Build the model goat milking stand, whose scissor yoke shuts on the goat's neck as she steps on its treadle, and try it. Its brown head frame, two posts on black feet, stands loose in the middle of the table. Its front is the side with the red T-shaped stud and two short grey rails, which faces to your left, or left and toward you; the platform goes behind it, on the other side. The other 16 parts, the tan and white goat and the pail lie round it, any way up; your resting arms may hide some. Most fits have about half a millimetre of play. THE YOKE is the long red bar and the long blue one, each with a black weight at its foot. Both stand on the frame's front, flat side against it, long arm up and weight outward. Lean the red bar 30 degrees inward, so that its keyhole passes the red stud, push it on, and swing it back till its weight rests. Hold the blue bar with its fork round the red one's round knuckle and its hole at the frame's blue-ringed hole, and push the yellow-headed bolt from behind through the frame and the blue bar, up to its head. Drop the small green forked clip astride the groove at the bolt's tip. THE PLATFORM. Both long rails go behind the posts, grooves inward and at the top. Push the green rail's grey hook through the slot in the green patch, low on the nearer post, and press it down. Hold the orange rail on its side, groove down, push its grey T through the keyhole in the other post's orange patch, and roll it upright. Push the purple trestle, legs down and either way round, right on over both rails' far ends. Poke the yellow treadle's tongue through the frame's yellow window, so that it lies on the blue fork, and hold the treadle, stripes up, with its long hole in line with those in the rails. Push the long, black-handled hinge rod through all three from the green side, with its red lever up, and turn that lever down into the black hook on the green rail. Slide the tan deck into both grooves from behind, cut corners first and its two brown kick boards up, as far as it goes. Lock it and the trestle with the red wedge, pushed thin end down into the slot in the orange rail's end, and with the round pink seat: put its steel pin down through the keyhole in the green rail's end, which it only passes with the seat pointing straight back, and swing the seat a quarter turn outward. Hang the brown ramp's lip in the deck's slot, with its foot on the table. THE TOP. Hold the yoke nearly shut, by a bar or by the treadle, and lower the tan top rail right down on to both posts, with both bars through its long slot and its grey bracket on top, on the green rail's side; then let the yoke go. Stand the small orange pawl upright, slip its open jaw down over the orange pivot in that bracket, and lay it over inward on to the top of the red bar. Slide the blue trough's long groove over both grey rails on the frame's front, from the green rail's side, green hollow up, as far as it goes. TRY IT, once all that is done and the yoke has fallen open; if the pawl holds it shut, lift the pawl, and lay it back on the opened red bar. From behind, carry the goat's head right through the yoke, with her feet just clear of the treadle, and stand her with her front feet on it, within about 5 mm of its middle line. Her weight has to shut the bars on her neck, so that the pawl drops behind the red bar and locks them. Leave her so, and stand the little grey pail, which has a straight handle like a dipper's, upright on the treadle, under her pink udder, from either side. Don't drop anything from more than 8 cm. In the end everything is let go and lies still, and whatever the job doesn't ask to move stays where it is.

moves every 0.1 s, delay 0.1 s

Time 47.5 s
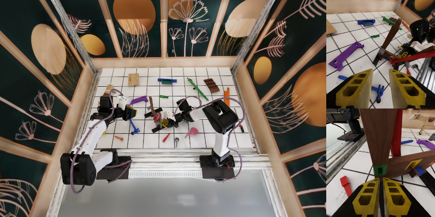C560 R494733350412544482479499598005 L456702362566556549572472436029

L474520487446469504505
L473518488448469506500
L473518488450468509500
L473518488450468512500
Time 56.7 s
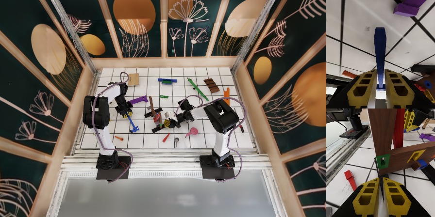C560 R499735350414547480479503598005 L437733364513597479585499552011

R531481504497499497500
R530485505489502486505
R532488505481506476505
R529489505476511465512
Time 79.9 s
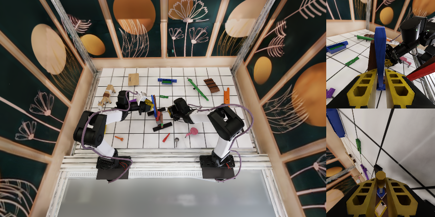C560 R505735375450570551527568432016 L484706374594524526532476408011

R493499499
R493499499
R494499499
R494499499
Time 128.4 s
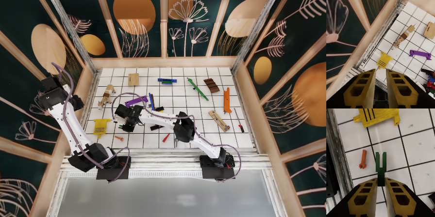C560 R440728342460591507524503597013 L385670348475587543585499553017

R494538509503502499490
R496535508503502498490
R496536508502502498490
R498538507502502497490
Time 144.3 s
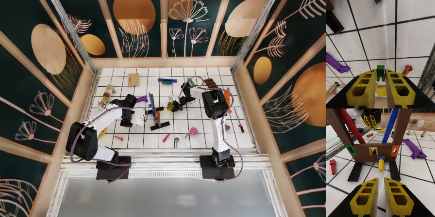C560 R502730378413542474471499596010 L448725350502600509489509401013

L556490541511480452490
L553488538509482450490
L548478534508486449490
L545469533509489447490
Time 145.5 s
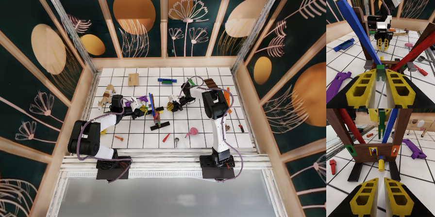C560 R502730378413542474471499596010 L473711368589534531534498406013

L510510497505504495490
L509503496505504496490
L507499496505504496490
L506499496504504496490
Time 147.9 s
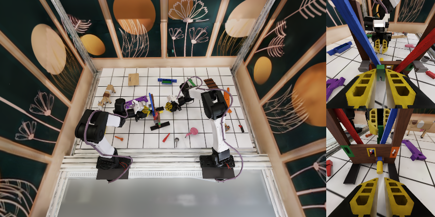C560 R500731378413542474471497596010 L477717369592525529530501405013

R493509498 L506499501
R494508499 L504499501
R494508497 L501499502
R494508496 L500499502
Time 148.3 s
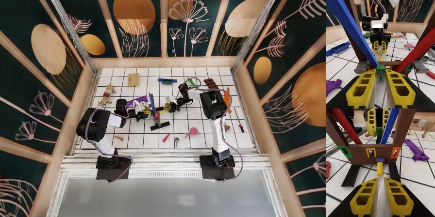C560 R498732377413542474471498596010 L478718369593524528529501404013

R495508496
R496506498
R497505499
R497505499
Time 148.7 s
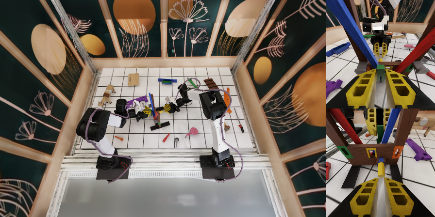C560 R497733376413543474471500596010 L478718369593524528529501404013

R497505499
R497505498
R498505499
R500504499
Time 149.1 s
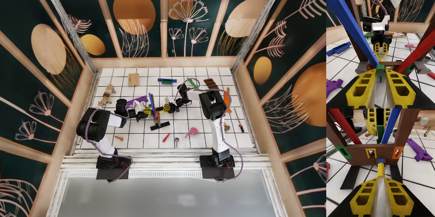C560 R496733376414543474471499596010 L478718369592525529530501405013

R500503500
R501503500
R501503500
R501503500
R500503500
R500503500
R501503500
R501503500
R500503500
R500503500
R500502500
hold
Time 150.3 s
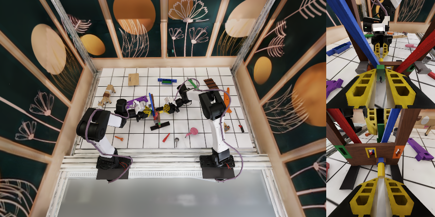C560 R496734376414543474471500596010 L478718369592525529530501405013

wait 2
L502500501
L503499501
L504500501499500500490
L504500502
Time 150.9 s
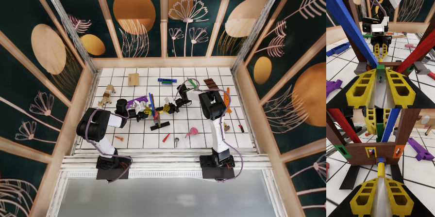C560 R496734376414543473471500596010 L479718369593525529529501404013

L502500503
L501500503
L500500504
L500500503
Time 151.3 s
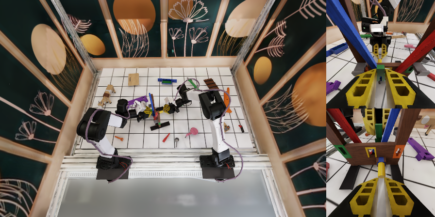C560 R496734376414543473471500596010 L480718369593525528529500404013

L500500503
L500500503
L500500503
L500500503
L500499502
L500500502
L500500502
L500499502
L500499502
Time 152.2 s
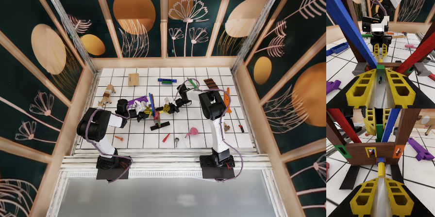C560 R496734376414543473471500596010 L480718369592525529530500405013

hold
hold
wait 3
L500501501501501500490
L500502501
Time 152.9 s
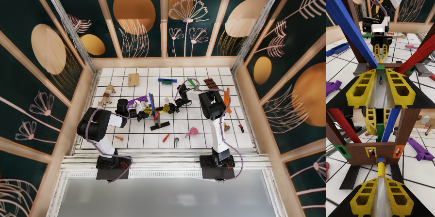C560 R496734376414543473471500596010 L480718369592525529530501405013

L500503500
hold
hold
L500498499
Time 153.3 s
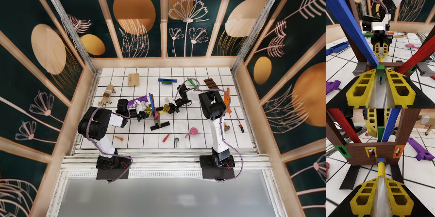C560 R496734376414543473471500596010 L480719370592525529530500405013

L500498499
L500499498
L500499498
L500499498
L501500498
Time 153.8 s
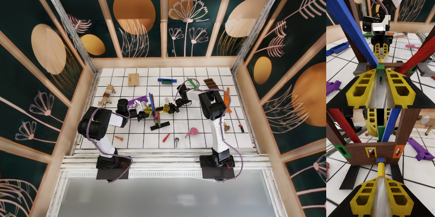C560 R496734376414543473471500596010 L480719370592525529530501405013

L501500498
L500500498
hold
hold
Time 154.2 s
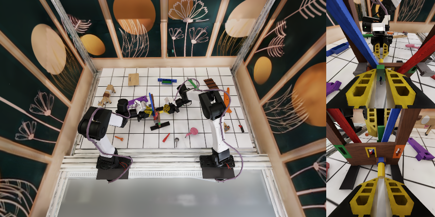C560 R496734376414543473471500596010 L480719370593525529529501404013

L501500498
L500500498
L499501497
L499501498
L500501497499500500490
L500501497
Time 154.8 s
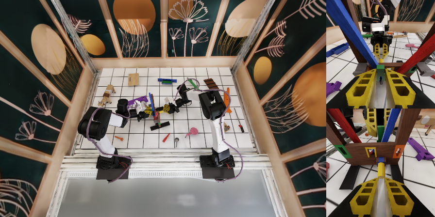C560 R496734376414543473471500596010 L480719370593525529529502404013

L500501497
L500501498
L500501498
hold
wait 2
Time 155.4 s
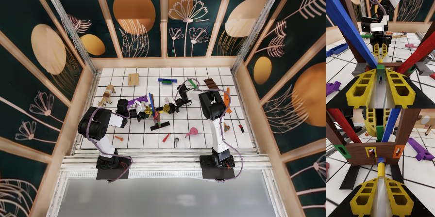C560 R496734376414543473471500596010 L480719369593525528528502404013

hold
hold
L499500501
L499500502
L499500502
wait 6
L500501502
L500502503501499499490
L500506503500499500490
L499510502
L499510502
L500509502
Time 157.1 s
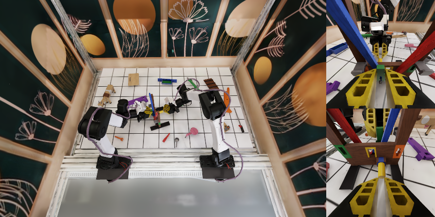C560 R496734376414543473471500596010 L480719369593525528529501404013

L500506501
L499506501
L499506501
L499506501
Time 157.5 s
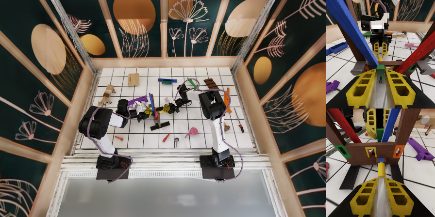C560 R496734376414543473471500596010 L480720369593525528529501404013

L500504501
L499502501
L499501500
hold
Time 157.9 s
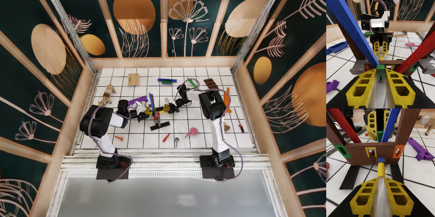C560 R496734376414543473471500596010 L480721370593525528529501404013

hold
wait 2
L500502501
L500502501
L500503501
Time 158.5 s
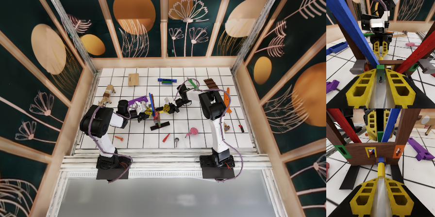C560 R496734376414543473471500596010 L480721369593524528529501404013

L501504501
L501505501
L500506501
L500507500
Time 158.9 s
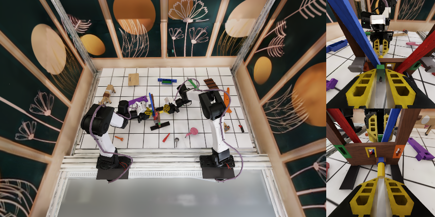C560 R496734376414543473471500596010 L480723370593525528529500404013

L501508500500500500490
L501506500
L501502500
hold
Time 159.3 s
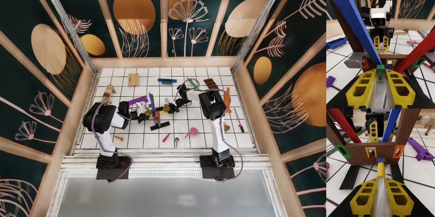C560 R496734376414543473471500596010 L480726370592526529530499405013

hold
hold
L501500499501501500514
L501500498500502500509
L497501493500503500506
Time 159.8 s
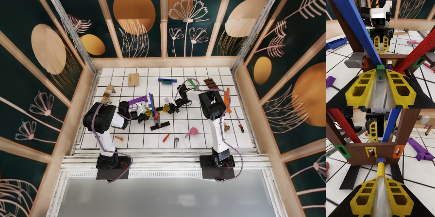C560 R496734376414543473471500596010 L480726370592525529530500405019

L493502489498504501500
L482497489499502500500
L475490490501501500500
L482487491
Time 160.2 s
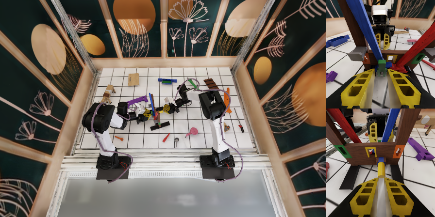C560 R496734376414543473471500596010 L476727369592527530532499405021

L493489491502504499500
L501495489500506499500
L502497489499505499500
L503497490499505499500
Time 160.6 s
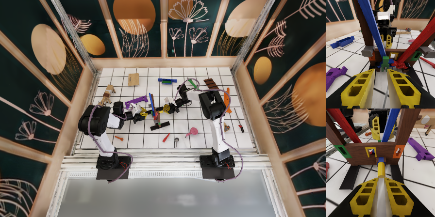C560 R496734376414543473471500596010 L472724370591526533534501406021

L503496491499505499500
L503496492500504499500
L502496495
L501498497
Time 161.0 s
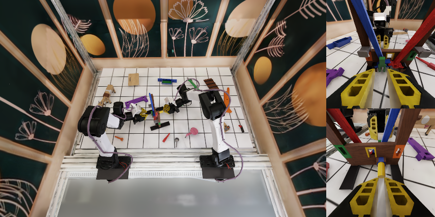C560 R496734376414543473471500596010 L472724368592525529530500405021

hold
hold
hold
hold
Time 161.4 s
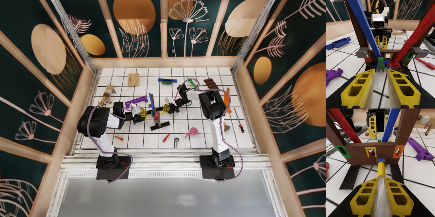C560 R496734376414543473471500596010 L473724367593525528529500404021

hold
R508497497499498499500
R516495493498496499500
R527489497498496498500
R537485501497498498500
R546490510496500492500
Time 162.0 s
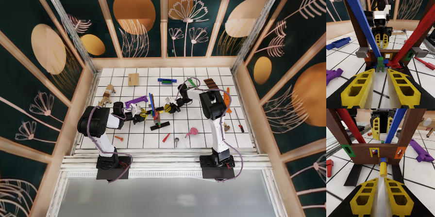C560 R499732376415544472467498594010 L473724367593525528529500404021

R549497512496502486500
R549506522500507473500
R551512529504512463500
R545513539509520459508
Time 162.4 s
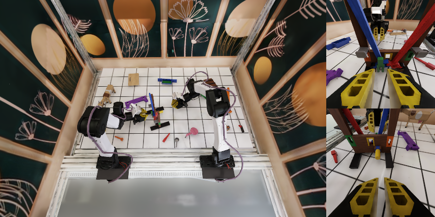C560 R512731384420555478472498596010 L473724367593525528529500404021

R540507548514526459508
R536496555520532463512
R533487559525536467508
R532481557527540473511
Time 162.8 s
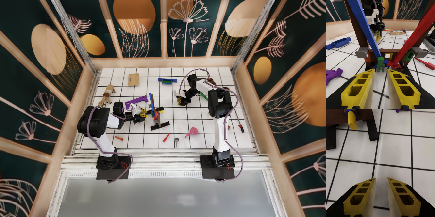C560 R525737397444583499493496600022 L473724367593525528529500404021

R530478555528542477508
R532472554530543482510
R535465554532545485507
R538457551535545489500
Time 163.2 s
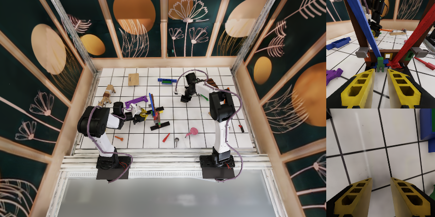C560 R533736408471590531524475594036 L473724367593525528529500404021

R540451550537545492500
R542449546539544495500
R543447544540544497500
R541459541536538499500
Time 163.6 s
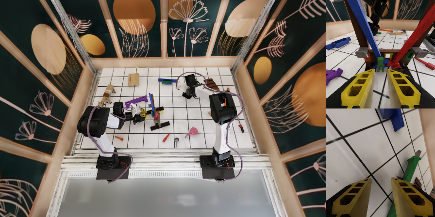C560 R544732417498581559551450570038 L473724367593525528529500404021

R537468540532532500500
R528483534522521500500
R522502526512513499500
R518506517506509498500
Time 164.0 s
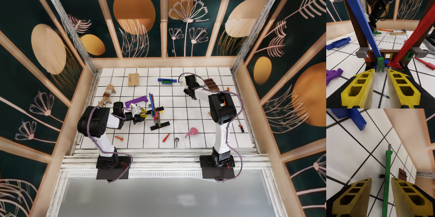C560 R551728425514567573563437545038 L473723367593525528529500404021

R516496514507508498500
R513482515509507499500
R511478515510506499500
R511479515510506500500
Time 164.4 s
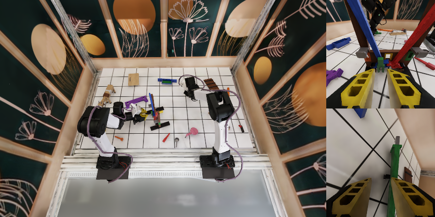C560 R553734425516569571563438546038 L473723367593525528529500404021

R511479515510506500500
R510481513508506500500
R507485509506504500500
R503490505504503500500
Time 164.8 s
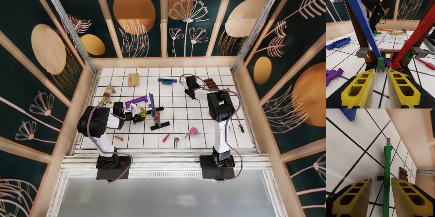C560 R555731428519564574565435540038 L473723367593525529529500404021

R501495501
R500498500
hold
R499498499
